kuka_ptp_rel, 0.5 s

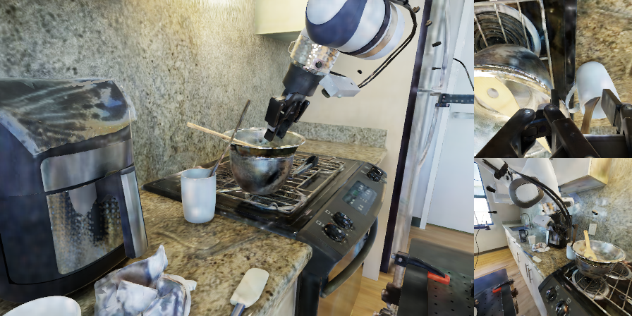R joints -29 -20 23 -152 23 157 -20, 498 -63 236, 41 -2 -91, 10 99 3, 48. Camera 209 551 355, 52 -81 -25, -84 -55 2

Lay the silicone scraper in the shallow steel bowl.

PTP_REL {A1 -3.70, A2 -3.07, A3 13.15, A4 -1.51, A5 -1.32, A6 -3.37, A7 22.94}
GRIP(48.6)
